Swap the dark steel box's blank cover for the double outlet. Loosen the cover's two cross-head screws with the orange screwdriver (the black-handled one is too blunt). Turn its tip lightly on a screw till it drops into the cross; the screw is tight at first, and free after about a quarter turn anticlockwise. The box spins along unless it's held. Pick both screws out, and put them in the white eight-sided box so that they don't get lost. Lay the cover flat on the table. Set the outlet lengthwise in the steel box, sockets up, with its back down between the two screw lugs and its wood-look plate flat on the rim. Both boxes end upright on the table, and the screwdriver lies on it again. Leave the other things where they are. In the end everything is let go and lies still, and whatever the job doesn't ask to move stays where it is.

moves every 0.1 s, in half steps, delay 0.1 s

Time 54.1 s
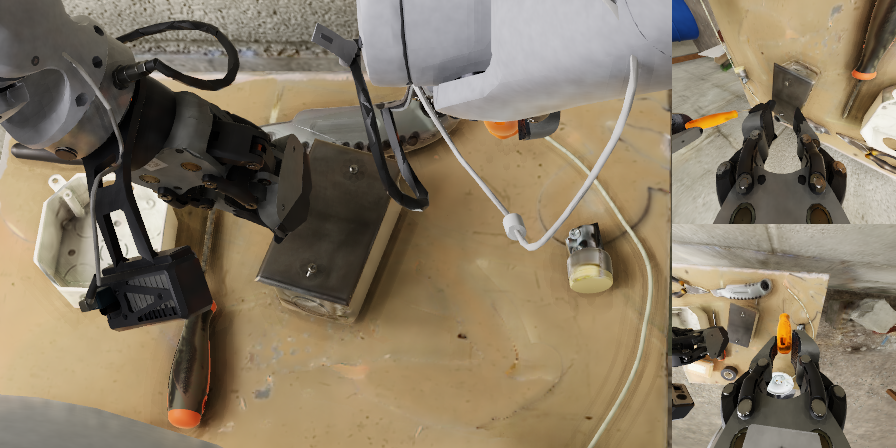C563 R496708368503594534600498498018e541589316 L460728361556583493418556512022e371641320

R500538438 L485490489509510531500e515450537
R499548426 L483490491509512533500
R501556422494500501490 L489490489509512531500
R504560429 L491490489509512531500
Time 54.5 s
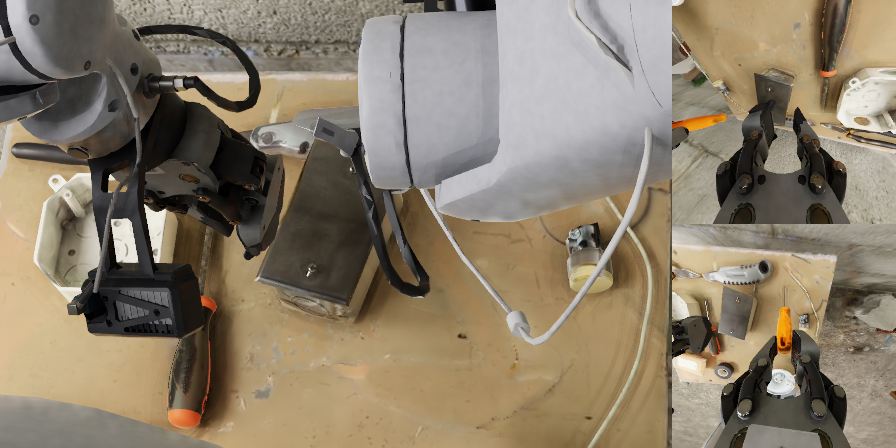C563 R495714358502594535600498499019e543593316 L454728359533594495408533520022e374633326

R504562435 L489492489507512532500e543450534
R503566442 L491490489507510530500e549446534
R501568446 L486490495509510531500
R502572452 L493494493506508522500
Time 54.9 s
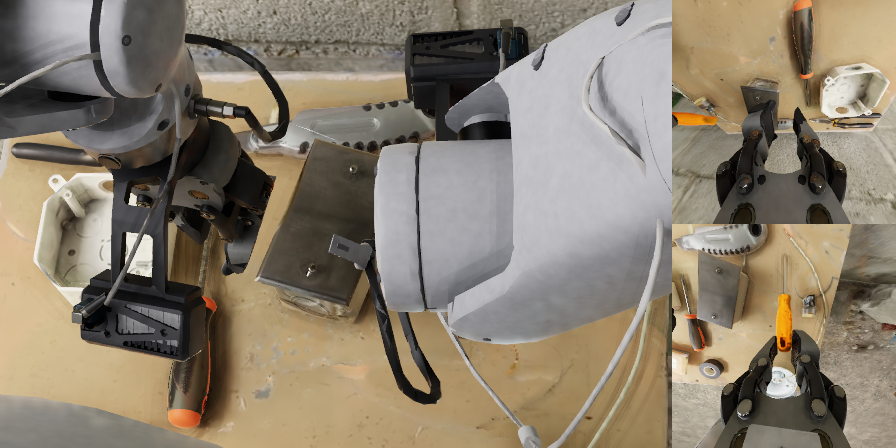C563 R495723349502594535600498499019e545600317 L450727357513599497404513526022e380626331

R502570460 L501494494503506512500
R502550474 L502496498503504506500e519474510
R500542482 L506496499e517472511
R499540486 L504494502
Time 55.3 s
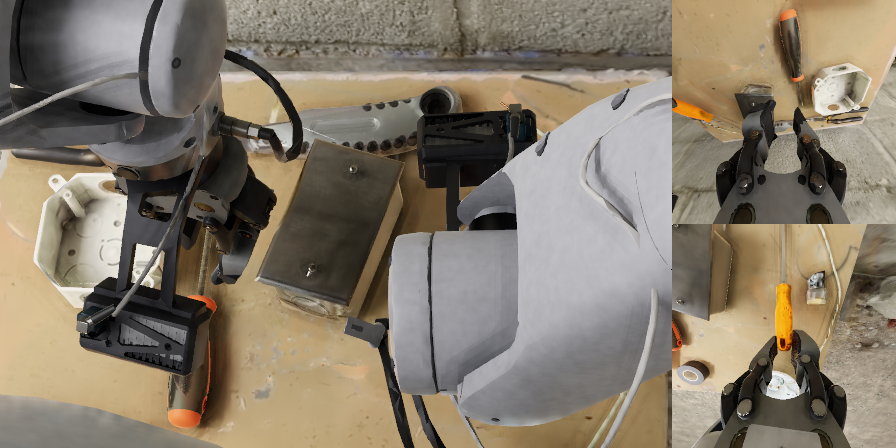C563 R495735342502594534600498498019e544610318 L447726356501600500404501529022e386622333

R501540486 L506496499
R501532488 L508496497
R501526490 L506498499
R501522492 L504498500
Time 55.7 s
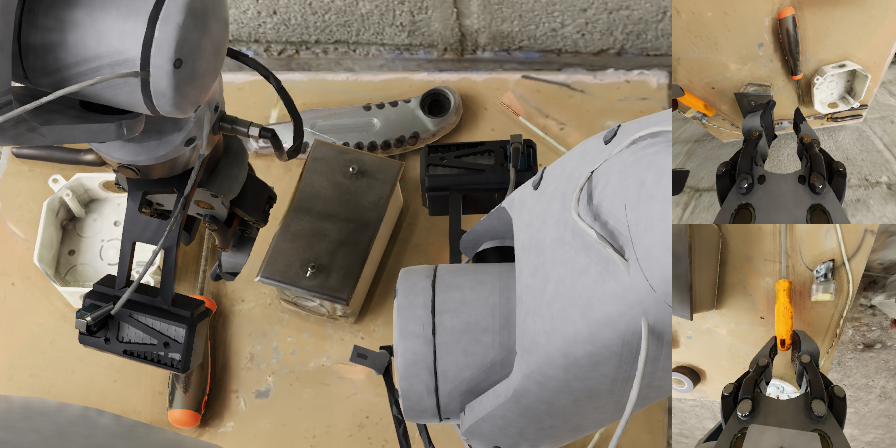C563 R495741341502594534600498498019e542615318 L448726356501600500405501530022e387620334

R501522494
R501522494 Le506486503
R501516494 Le507484505
R501514494
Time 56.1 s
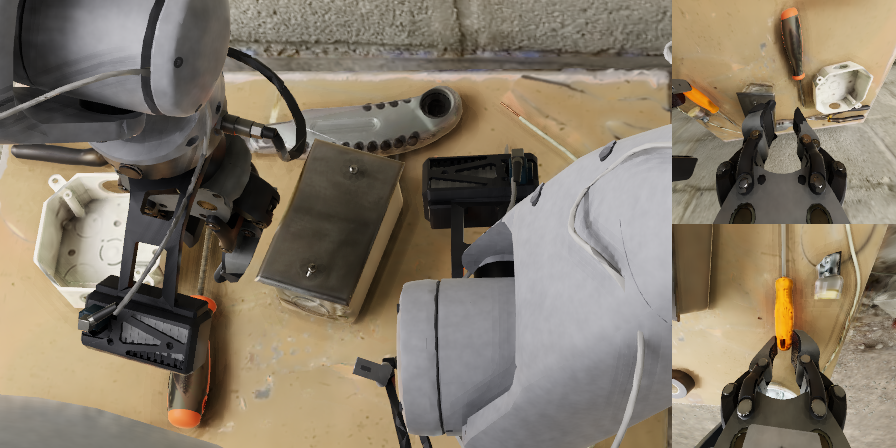C563 R495744340502594533600498498019e541617318 L448726356501600500405501530022e387619334

R502516496
R502514496
R500508496
R499506494
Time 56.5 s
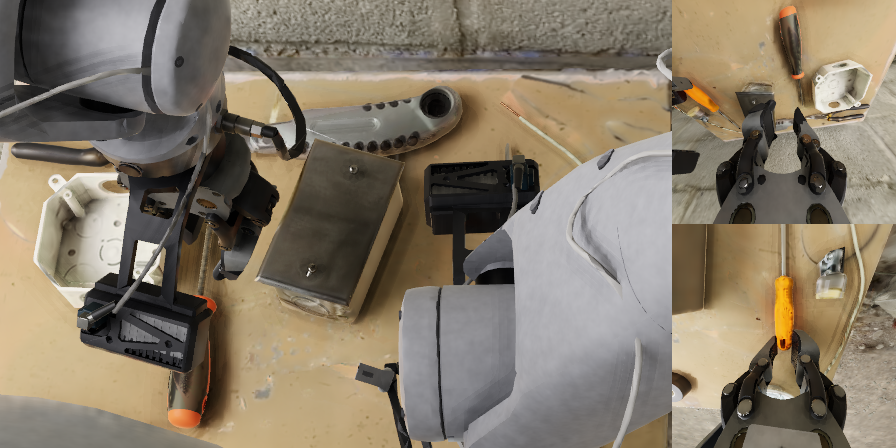C563 R495746340502594534600498498018e541619318 L448726356501600501405501530022e388619334

R502506496
R502506496
R501506494
R500504496
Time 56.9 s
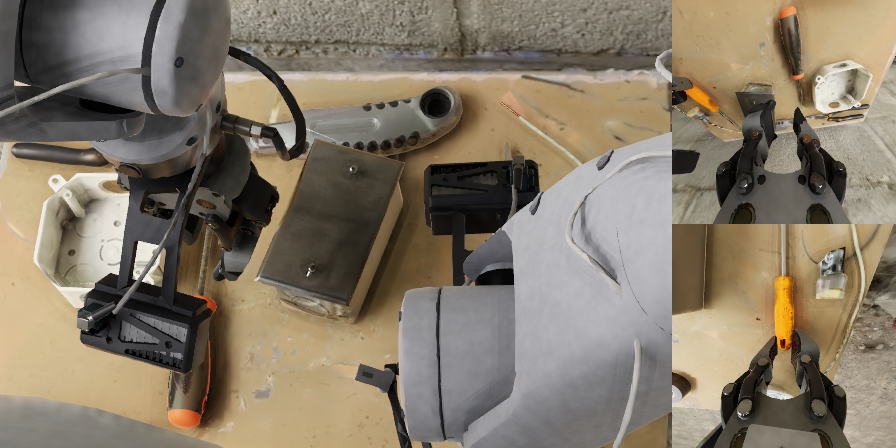C563 R495746340502594534600498498018e541619318 L448726356501600500405501530022e388618335

R500504496
R502504496
R502504496
R500504496
R500504496
R502504496
R502504496498500500518
R502504496498500500518
R502502496500500500515
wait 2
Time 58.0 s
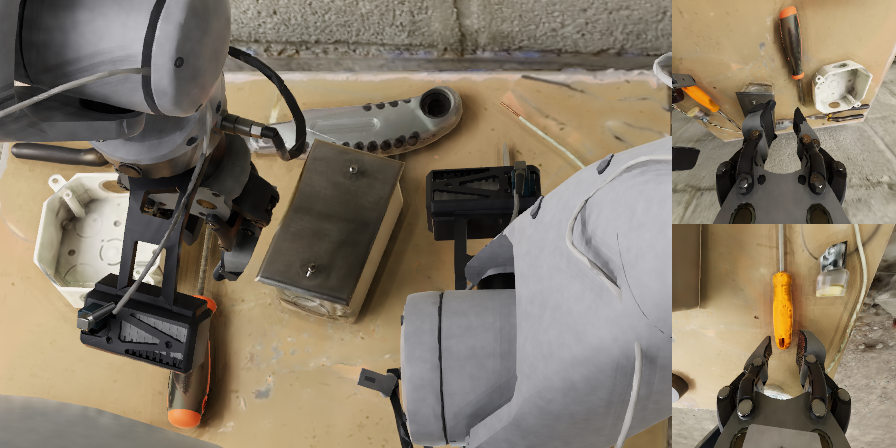C563 R496746340502594533600498498034e541619318 L448726356501600500405501530022e388618335

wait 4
R500492502
R498482502
R500462502500502500500
R500448502498504500500
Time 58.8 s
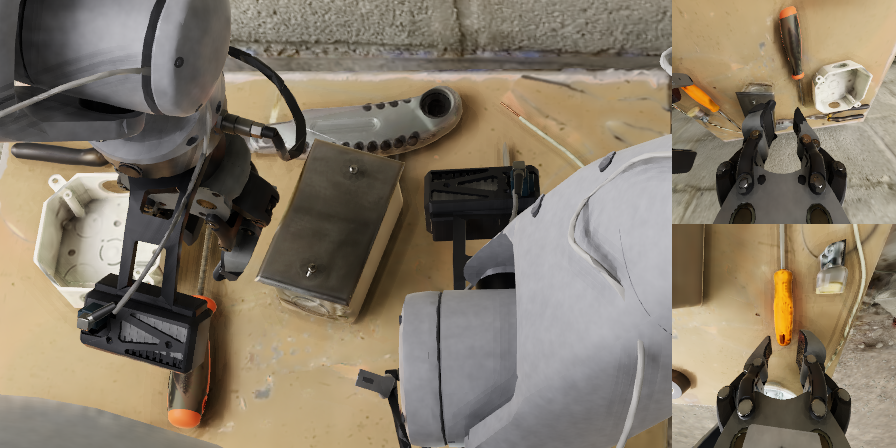C563 R496744339502595532600498498035e542617318 L448726356501600500405501530022e388618335

R502444498492508503500 L508502499
R503446494488514503500 L516506499
R507452487484520503500 L532512497
R507458483480522504500 L542516494e546504502
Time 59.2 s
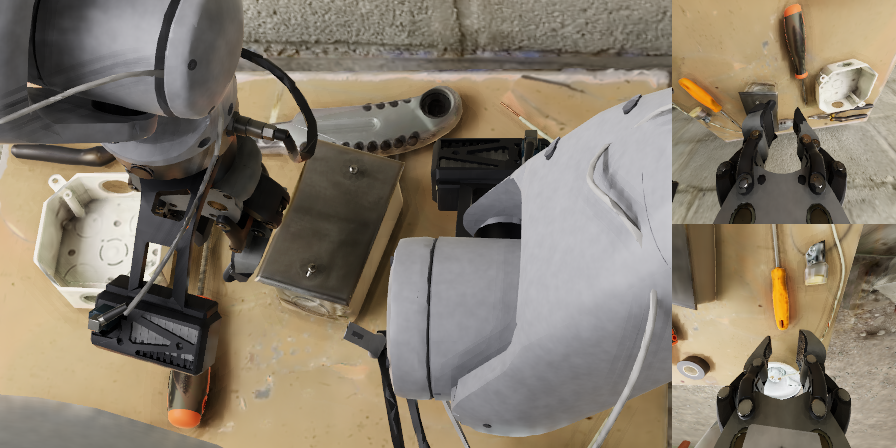C563 R496734336504597525600499491035e545610317 L450726356501600501405501530022e390619335

R503476494488514503500e500470500 L530510495e534496503
R504478498490512503500e496470500 L522508500
R507478489486514501500 L524510502
R505476492488514501500 L530510495
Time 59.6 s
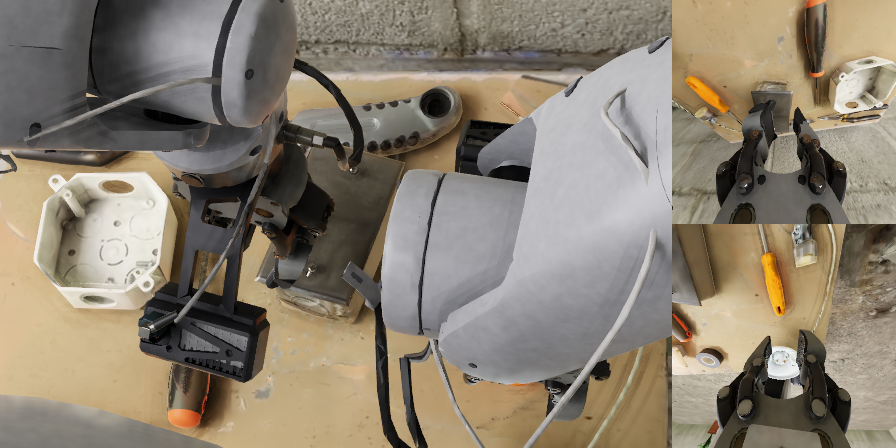C563 R497729333503599513598499479035e547604316 L457728355501600501405501530022e397619335

R502484498494508503500 L518506496
R502486496492508503500e492474501 L510504499
R503484492490510501500e488470503 L506504499
R506482499494508499500 L508504499e516490501
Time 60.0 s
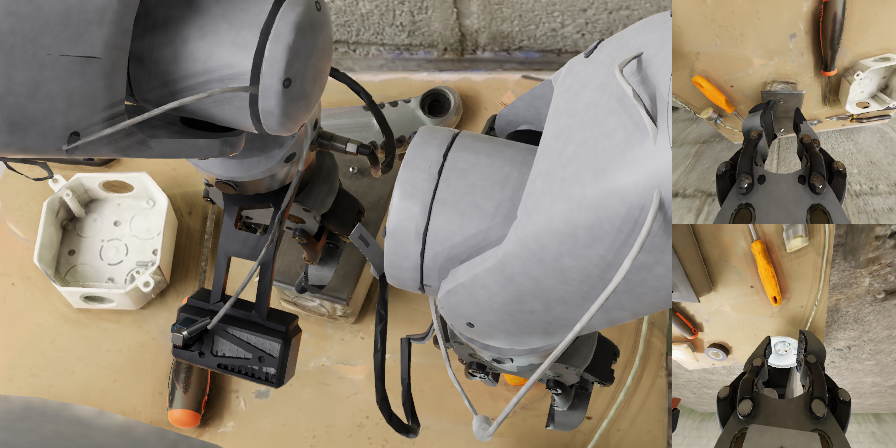C563 R497726330502600505596499471035e548601316 L460730355501600501405501530022e401621334

R504486498494508501500 L506502499e516488503
R504490498494506501500 L502502504
R502488498494506501500e492480501
R502488498494508503500e488476501
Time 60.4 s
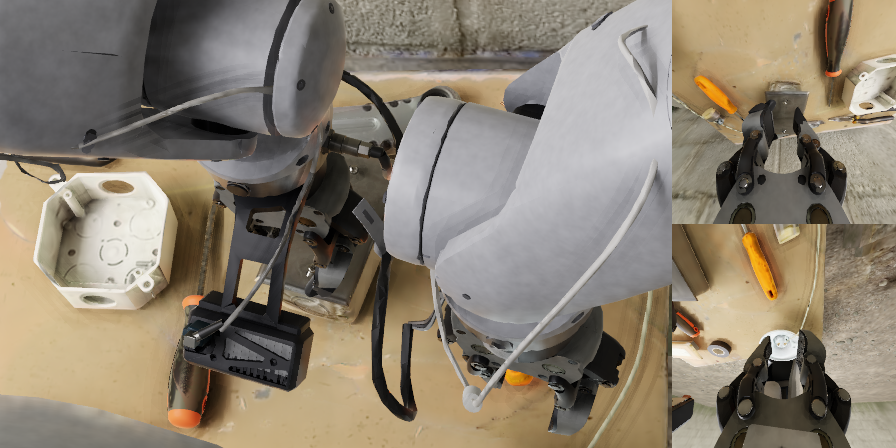C563 R498724329502600500595498467035e548599316 L462730354501600500405501530022e403620334

R504492504
R505496506
R500498504
R500498504
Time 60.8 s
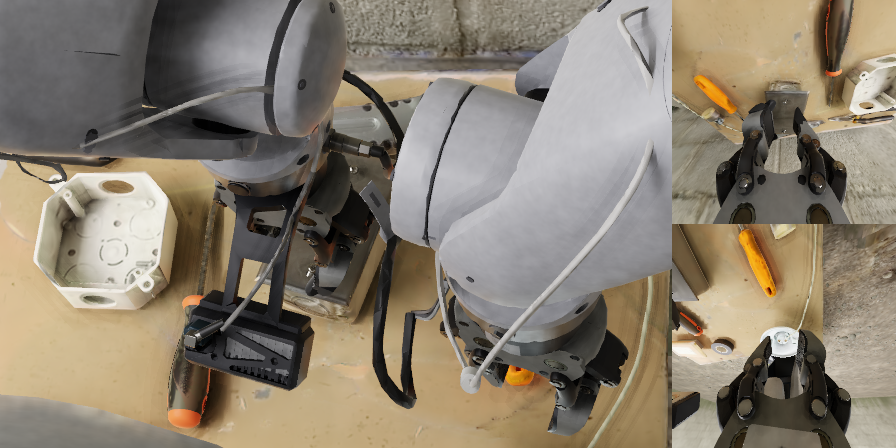C563 R498722328501600498593498464035e546596316 L462730355501600501405501530022e403620334

hold
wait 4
L498508500
L496514500
L496514498
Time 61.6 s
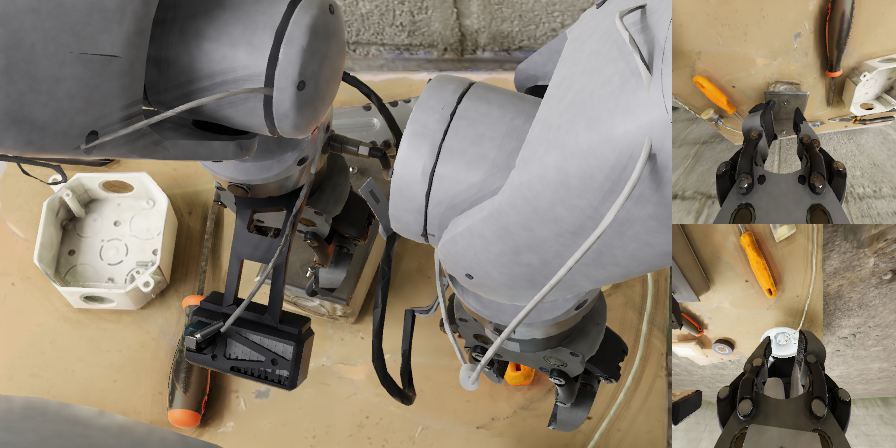C563 R498722328501600498593498464035e546595316 L462731355501600500405501530022e403620334

L498512500
L500514500
L498514500
L498512500
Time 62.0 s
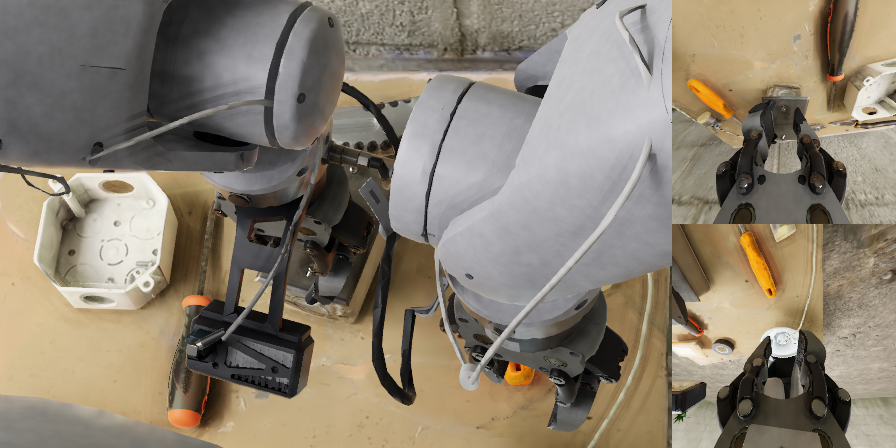C563 R498722328501600498593498464035e546595316 L461734354501600500405501530022e404622334

L500508502e510494501
L500506502e510492501
hold
hold
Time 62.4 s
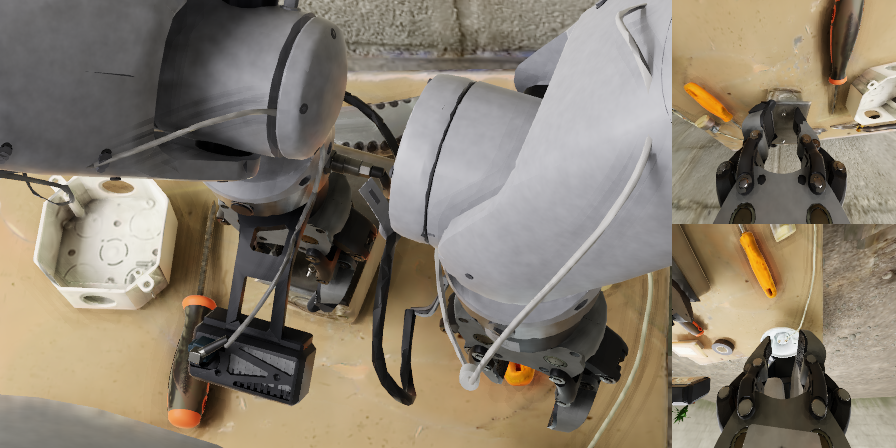C563 R498722328501600498593498464035e546595316 L461736354501600500405501530022e405622334

hold
hold
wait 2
L500500500500500500478
L500500500500500500478
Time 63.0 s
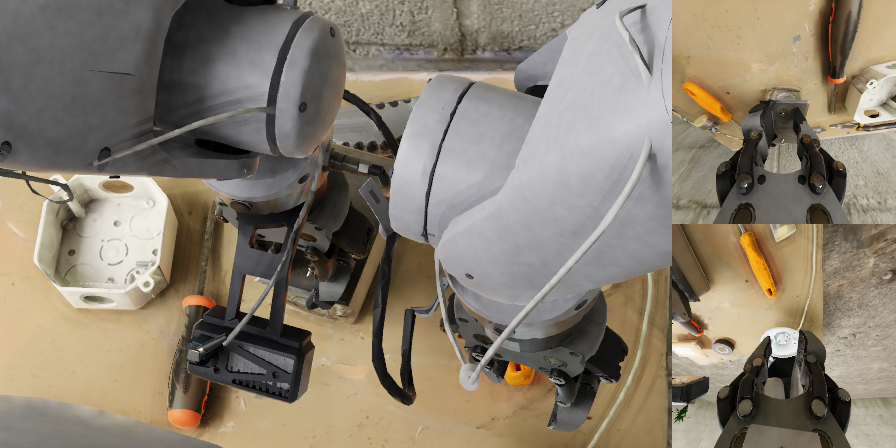C563 R498722328501600498593498464035e546595316 L461736355501600500405501530017e405622334

L500500500500500500489
hold
hold
hold
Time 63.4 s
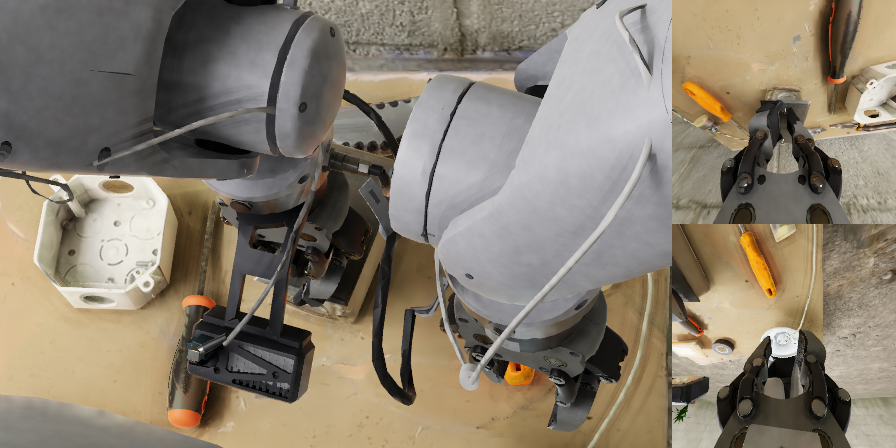C563 R498722328501600498593498464035e546595316 L461736355501600500405501530005e405622334

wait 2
L500496500
L500492502
L500486500
L498482500
L498474500
L498470502
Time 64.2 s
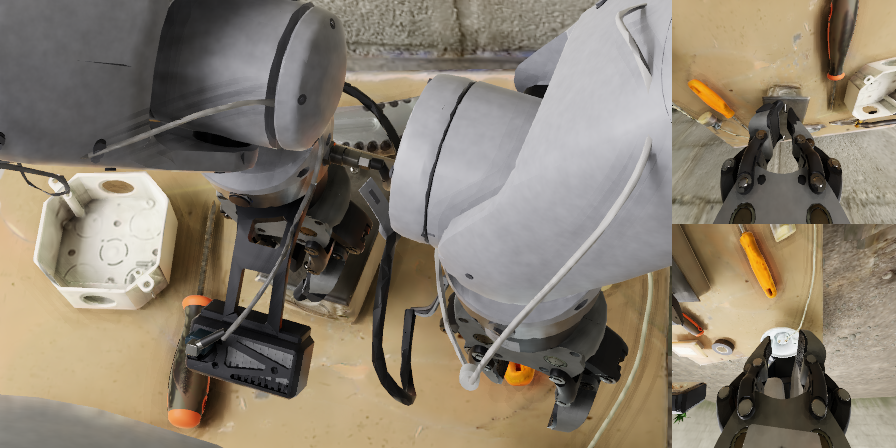C563 R498722328501600498593498464035e546595316 L461733355501600501405501530005e404620334

L482478506
L463488511e477472508
L441496517e464472507
L428498522
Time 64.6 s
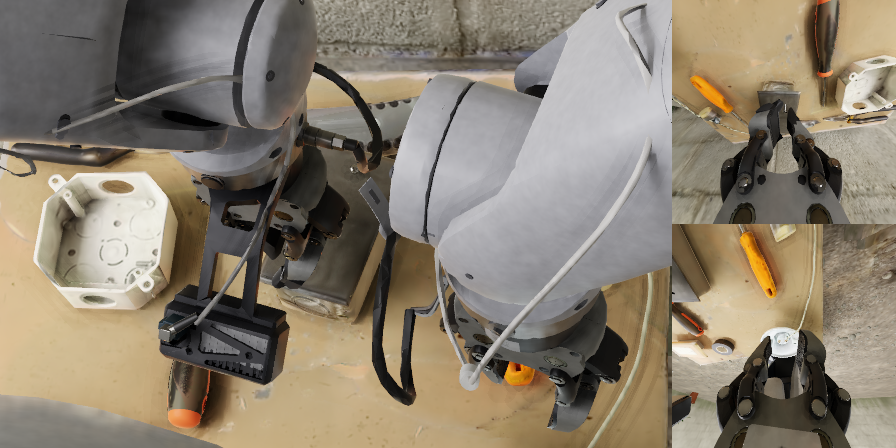C563 R498722328501600498593498464035e546595316 L457729356502600500405502530005e400615335

L424500521
L425504519
L427508519
L424508521
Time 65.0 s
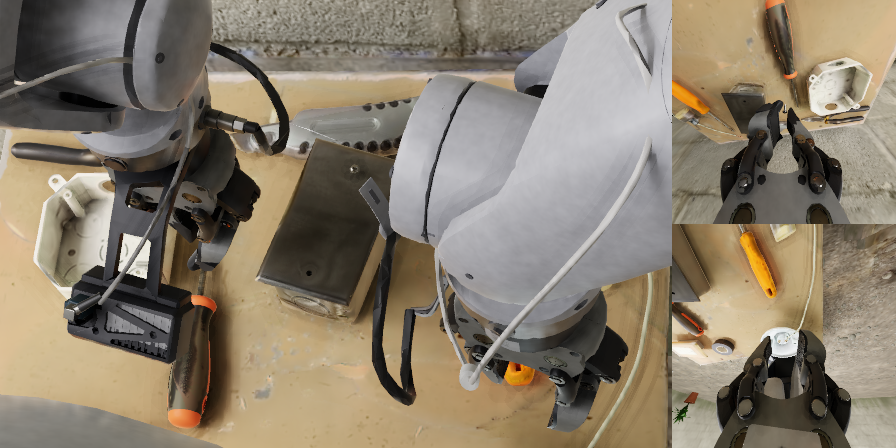C563 R498722328501600498593498464035e546595316 L443729359502600500405501530005e392612336

L451504512
L451506512
L443510513
L427512519
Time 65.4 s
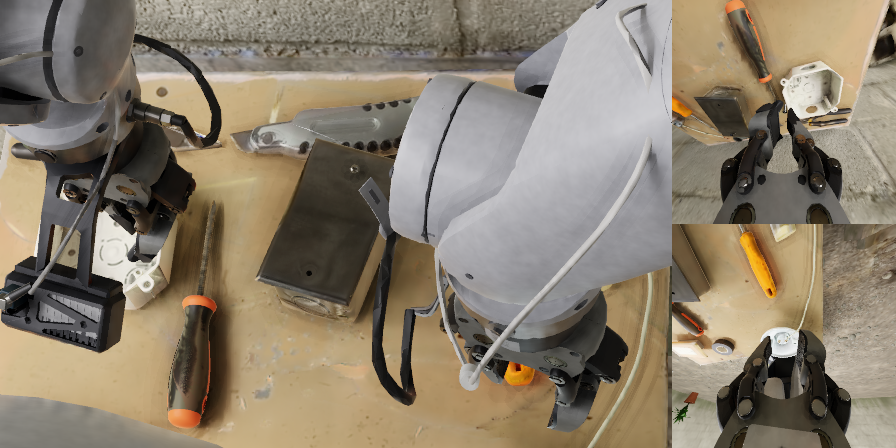C563 R498722328501600498593498464035e546595316 L433731362502600500405502531005e385611335

L447524513
L465532509
L478528502
L486524501
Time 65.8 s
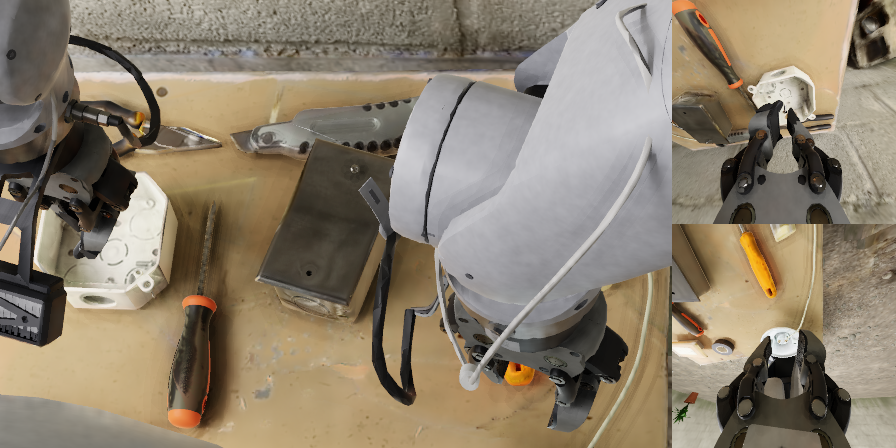C563 R498722328501600498593498464035e546595316 L424735365502600500405501530005e381613334

L494524501
L498524498
L500520496
L498518498
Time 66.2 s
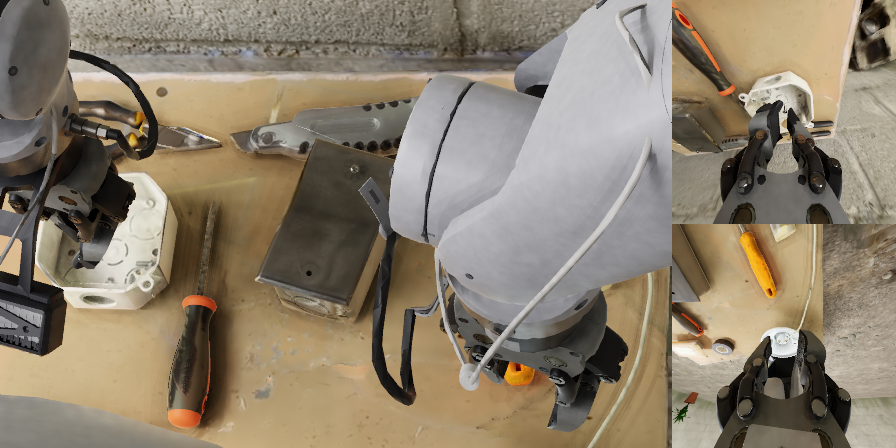C563 R498722328501600498593498464035e546595316 L423739365501600500405501530005e382616334

L498512500
L500512498
L500514498
L500514498
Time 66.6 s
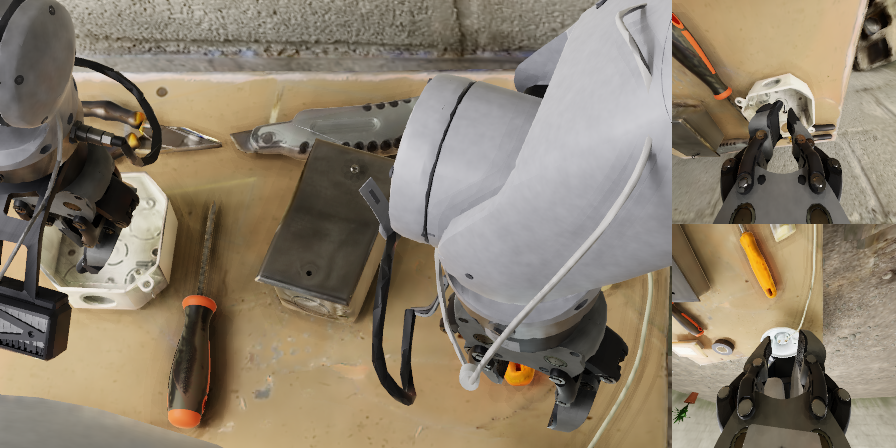C563 R498722328501600498593498464035e546595316 L423742365501600501405501530005e383617334

L498508500
L498504500
hold
hold
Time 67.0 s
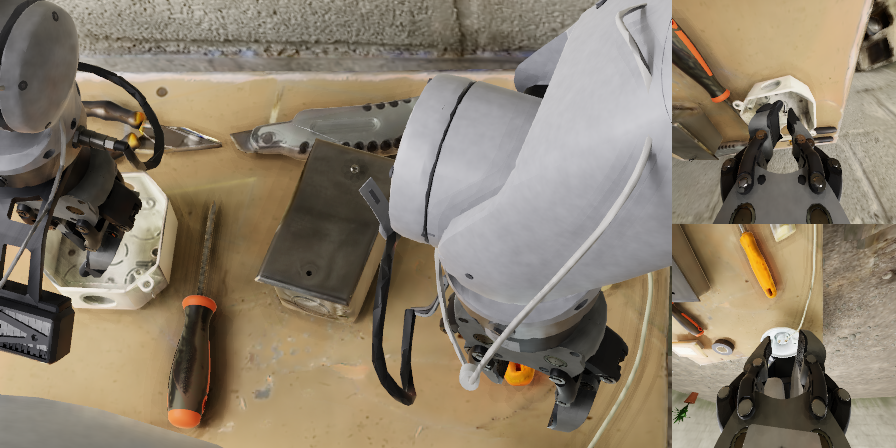C563 R498722328501600498593498464035e546595316 L423743365501600501405501530005e384618334

hold
L500502498500500500518
L500500498500500500518
L500500500500500500514
hold
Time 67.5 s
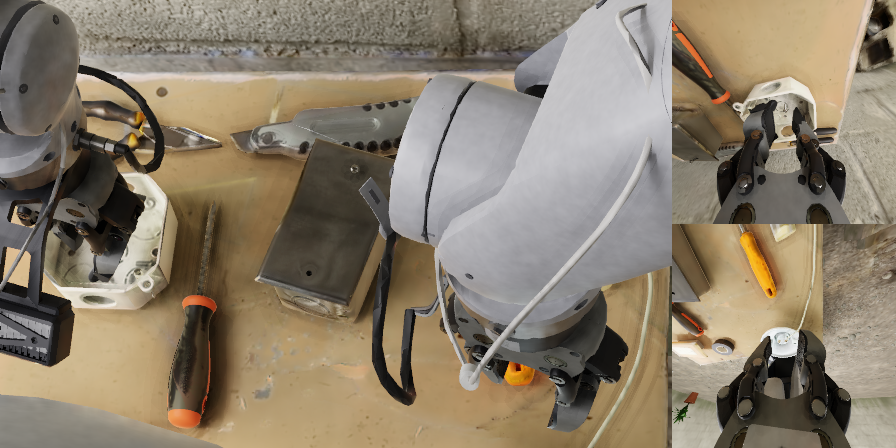C563 R498722328501600498593498464035e546595316 L423743365501600500405501530020e384619334

hold
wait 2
L500488500
L500474500
L508454503
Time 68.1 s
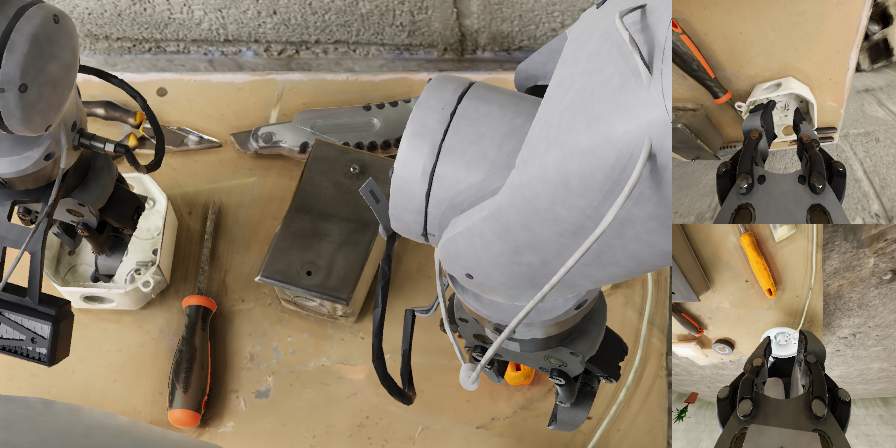C563 R498722328501600498593498464035e546595316 L423742365501600500405501530021e383617334

L521440506
L547452510
L565470512
L563482508
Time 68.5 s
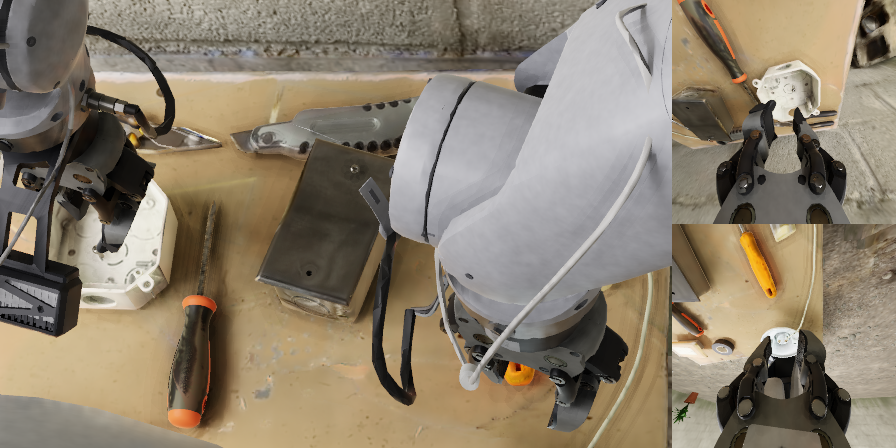C563 R498722328501600498593498464035e546595316 L428733366501600501405501530021e384612335

L563488510502500498500
L567492512
L577494509
L549498506
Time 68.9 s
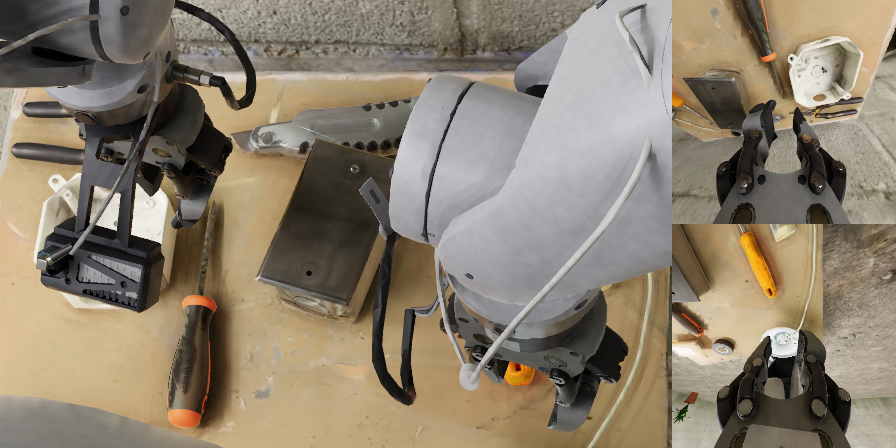C563 R498722328501600498593498464035e546595316 L442731368502600501405501530021e394614336

L547498506502500500500
L557496509
L573494506
L549496506
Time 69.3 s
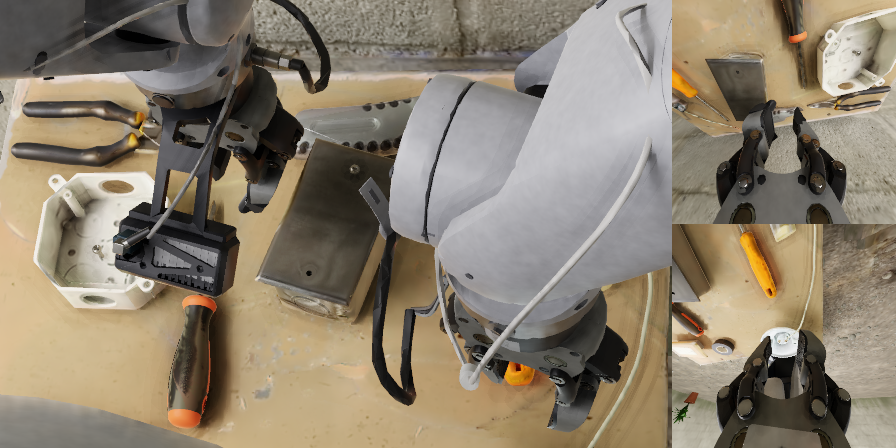C563 R498722328501600498593498464035e546595316 L453730370502600502405501530021e403616335

L539500505502498498500
L535500505
L536500503
L528500503
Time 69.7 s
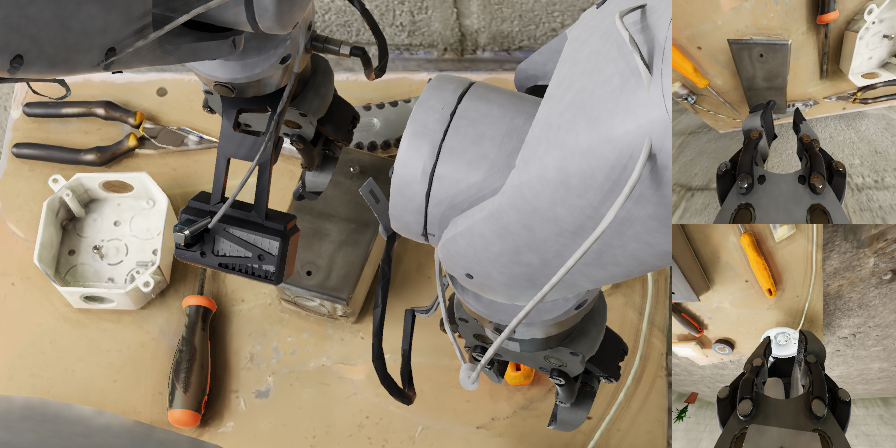C563 R498722328501600498593498464035e546595316 L461730371502600503405501530021e410618334

L524500502
L520500500
L516500501
L514504501
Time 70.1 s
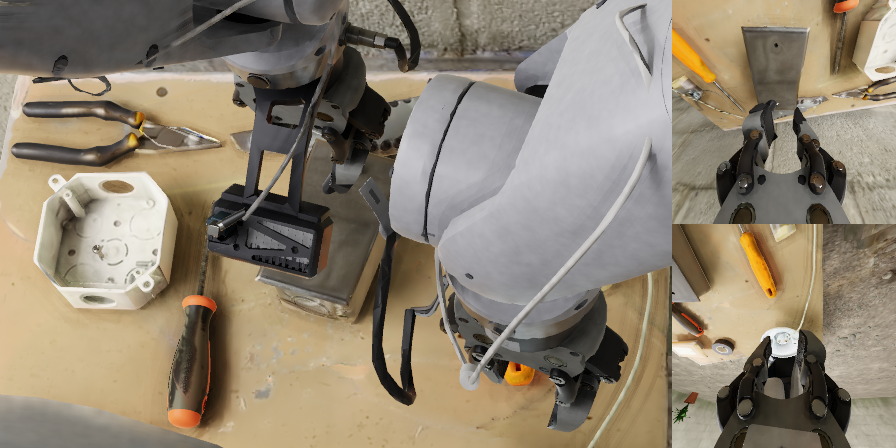C563 R498722328501600498593498464035e546595316 L465730372502600503404501529021e414620332

L514504501
L514506499
L508504499
L504502500
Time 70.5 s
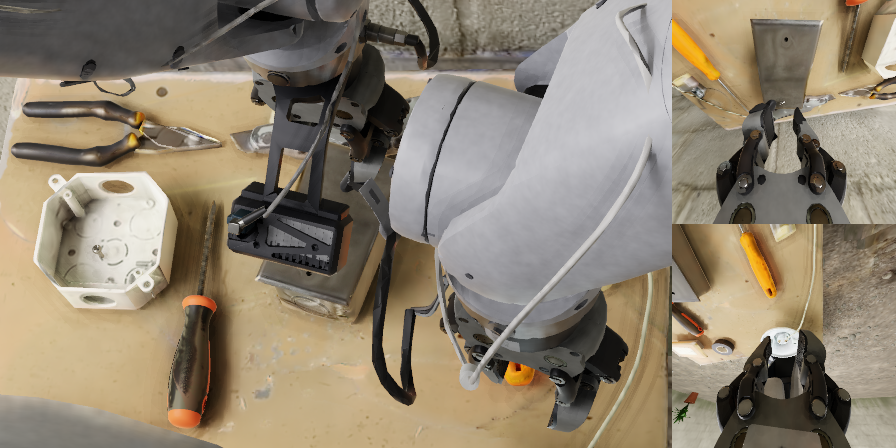C563 R498722328501600498593498464035e546595316 L468730372503600503404502529021e417621331

hold
hold
hold
hold
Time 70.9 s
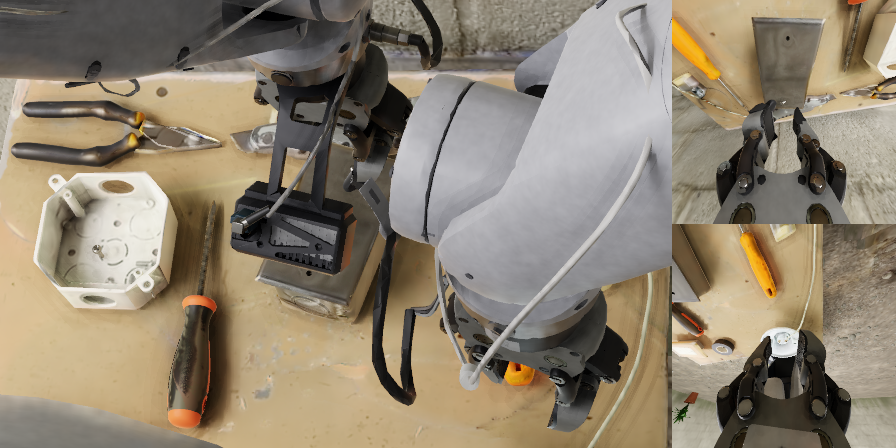C563 R498722328501600498593498464035e546595316 L468730372503600503404502529021e418621331

L500510498
L500516498
L500516498
L502514500
L500514500
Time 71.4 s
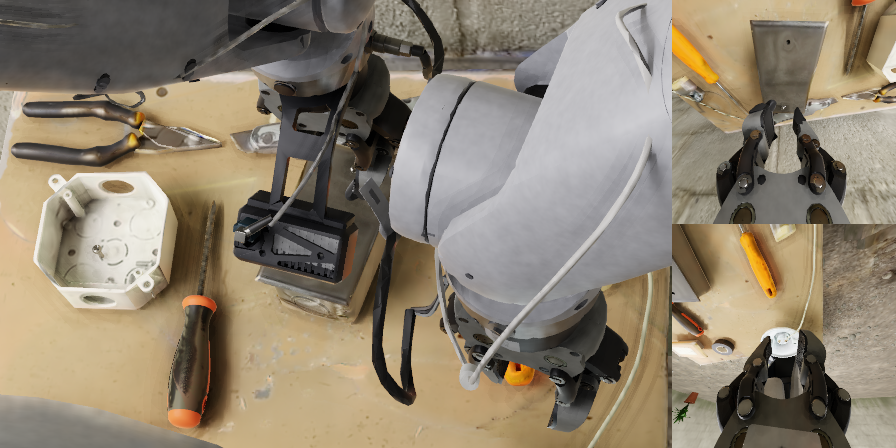C563 R498722328501600498593498464035e546595316 L468733372503600503404502529021e419623330

L500514498
L500512500
L500508500
L500506500
